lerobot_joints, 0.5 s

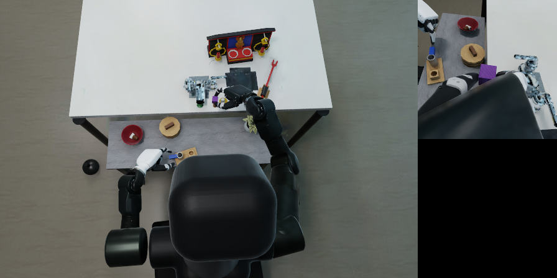R joints -48 -22 13 -1 -32 20 60, 513 -68 170, 10 81 -58, 99 -4 13, 20, tips -32 64 206, -24 102 200, -28 70 135, -50 80 129, -71 91 124. L joints 0 13 1 -24 47 2 -52, 330 128 12, 21 -74 -64, 98 19 10, 43, tips 10 51 215, 6 113 210, 19 64 148, 41 72 143, 64 83 142. Camera 33 -11 1188, 30 -2 -95, -6 -100 0
{"right_j1.pos": -47.6, "right_j2.pos": -22.2, "right_j3.pos": 13.3, "right_j4.pos": -0.5, "right_j5.pos": -32.0, "right_j6.pos": 20.2, "right_j7.pos": 59.6, "right_grip.pos": 21, "right_thumb_x.pos": -31.7, "right_thumb_y.pos": 63.8, "right_thumb_z.pos": 206.0, "right_index_x.pos": -23.5, "right_index_y.pos": 102.0, "right_index_z.pos": 199.6, "right_middle_x.pos": -28.0, "right_middle_y.pos": 69.8, "right_middle_z.pos": 135.4, "right_ring_x.pos": -49.6, "right_ring_y.pos": 79.5, "right_ring_z.pos": 128.7, "right_little_x.pos": -70.9, "right_little_y.pos": 91.3, "right_little_z.pos": 124.5, "left_j1.pos": 0.3, "left_j2.pos": 12.6, "left_j3.pos": 1.2, "left_j4.pos": -23.8, "left_j5.pos": 47.2, "left_j6.pos": 1.8, "left_j7.pos": -52.4, "left_grip.pos": 45, "left_thumb_x.pos": 10.5, "left_thumb_y.pos": 51.4, "left_thumb_z.pos": 214.5, "left_index_x.pos": 5.6, "left_index_y.pos": 113.1, "left_index_z.pos": 209.8, "left_middle_x.pos": 19.1, "left_middle_y.pos": 63.7, "left_middle_z.pos": 148.1, "left_ring_x.pos": 41.4, "left_ring_y.pos": 71.6, "left_ring_z.pos": 143.5, "left_little_x.pos": 63.9, "left_little_y.pos": 83.1, "left_little_z.pos": 141.9}

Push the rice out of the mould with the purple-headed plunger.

{"right_j1.pos": -39.2, "right_j2.pos": -17.5, "right_j3.pos": 18.5, "right_j4.pos": -10.0, "right_j5.pos": -36.2, "right_j6.pos": 22.4, "right_j7.pos": 58.6, "right_grip.pos": 0, "right_thumb_x.pos": -31.6, "right_thumb_y.pos": 63.5, "right_thumb_z.pos": 206.0, "right_index_x.pos": -23.5, "right_index_y.pos": 102.1, "right_index_z.pos": 199.7, "right_middle_x.pos": -28.0, "right_middle_y.pos": 69.8, "right_middle_z.pos": 135.4, "right_ring_x.pos": -49.6, "right_ring_y.pos": 79.5, "right_ring_z.pos": 128.6, "right_little_x.pos": -70.9, "right_little_y.pos": 91.3, "right_little_z.pos": 124.5, "left_j1.pos": 0.7, "left_j2.pos": 22.6, "left_j3.pos": 6.8, "left_j4.pos": -30.1, "left_j5.pos": 37.0, "left_j6.pos": 6.7, "left_j7.pos": -56.6, "left_grip.pos": 52, "left_thumb_x.pos": 10.5, "left_thumb_y.pos": 51.5, "left_thumb_z.pos": 214.5, "left_index_x.pos": 5.8, "left_index_y.pos": 112.4, "left_index_z.pos": 209.8, "left_middle_x.pos": 19.1, "left_middle_y.pos": 63.7, "left_middle_z.pos": 148.1, "left_ring_x.pos": 41.4, "left_ring_y.pos": 71.6, "left_ring_z.pos": 143.5, "left_little_x.pos": 63.9, "left_little_y.pos": 83.1, "left_little_z.pos": 141.9}
